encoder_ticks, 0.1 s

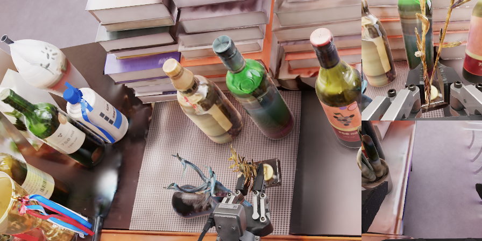R joints -93 72 28 113 13 -27 1, 409 -226 151, 78 9 -62, 14 -99 4, 100. L joints 78 -73 16 -88 -9 -18 -46, 411 79 139, 97 4 -23, 5 -100 1, 15. Camera 155 -212 859, 37 50 -78, 22 -87 -45
987,2869,2371,3339,2201,1744,2060,100,2931,1213,2225,1043,1946,1845,1523,15

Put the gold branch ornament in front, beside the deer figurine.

987,2869,2371,3339,2201,1744,2060,100,2928,1199,2234,1142,1954,1764,1533,0
